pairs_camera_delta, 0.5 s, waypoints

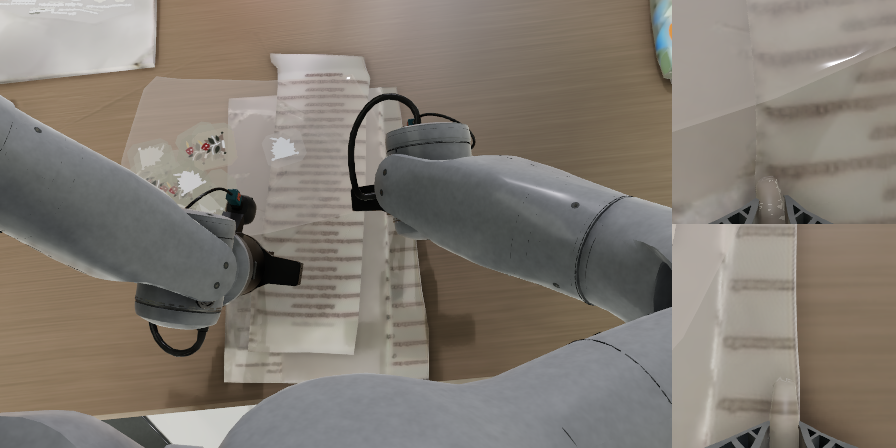R 90 -28 937, 3 5 100, 100 -9 -3, 9. L -95 53 909, 13 5 99, 98 14 -14, 9. Camera 850, -6 -44 -90

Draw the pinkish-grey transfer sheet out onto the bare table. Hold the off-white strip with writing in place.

R: position x=+9 y=-4 z=-4 grip=-9 | L: position x=+0 y=-2 z=-5 grip=-9
